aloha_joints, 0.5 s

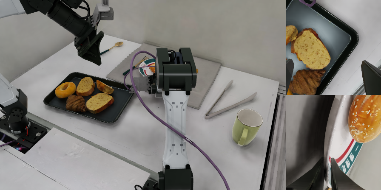R joints 30 126 66 30 -6 -94, 497 -43 32, 69 51 -51, 41 31 86, 6. L joints -44 72 83 -56 4 4, 226 81 284, 46 -52 -72, -75 -66 0, 72. Camera -313 -374 709, 66 35 -66, 47 -88 0
[-0.772, 1.258, 1.454, -0.985, 0.077, 0.071, 0.83, 0.521, 2.200, 1.145, 0.527, -0.099, -1.635, 0.07]

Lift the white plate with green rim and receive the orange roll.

[-0.772, 1.258, 1.454, -0.985, 0.077, 0.071, 0.83, 0.517, 2.199, 1.109, 0.553, -0.103, -1.637, 0.30]
